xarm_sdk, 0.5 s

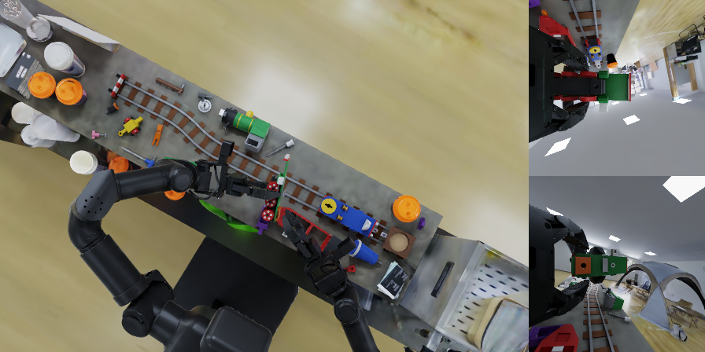R 405 48 208, 40 91 10, 26 -1 -96, 75. L 450 77 217, 33 -94 10, -26 1 97, 68. Camera 389 102 1438, 6 4 -100, 52 -85 0
right.set_servo_cartesian([404.7, 48.2, 207.7, -84.1, -14.2, -25.2])
right.set_gripper_position(675)
left.set_servo_cartesian([450.2, 76.8, 217.1, 84.3, -13.8, 21.0])
left.set_gripper_position(611)

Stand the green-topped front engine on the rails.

right.set_servo_cartesian([404.2, 49.2, 207.9, -83.9, -13.8, -25.0])
right.set_gripper_position(686)
left.set_servo_cartesian([450.0, 76.7, 222.0, 83.7, -13.9, 21.0])
left.set_gripper_position(239)
